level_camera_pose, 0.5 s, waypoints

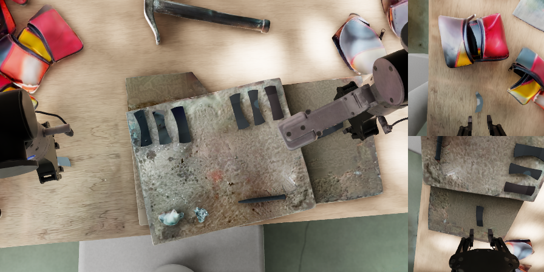R 276 784 182, 1 100 0, -40 0 92, 29. L -192 797 115, 0 100 0, -22 0 98, 31. Camera 857, 6 98 19, 100 -6 0
R569696295501600500460500592029 L452699279500600500478500598031

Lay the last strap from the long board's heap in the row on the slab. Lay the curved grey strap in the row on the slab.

R566707294501600500461500592031 L449711279500600500480500598030
